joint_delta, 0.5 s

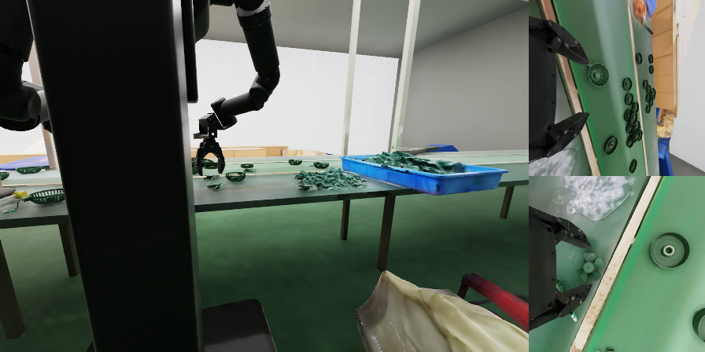R joints -47 -24 61 -72 -107 73 -56, 396 -113 17, 0 0 -100, 44 -90 0, 89. L joints 10 12 16 -116 -6 48 -37, 466 328 109, 75 -23 -62, -27 -96 3, 108. Camera -598 -123 212, 95 -23 -20, -24 -97 0

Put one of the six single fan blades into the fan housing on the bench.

R486496538501500473522485
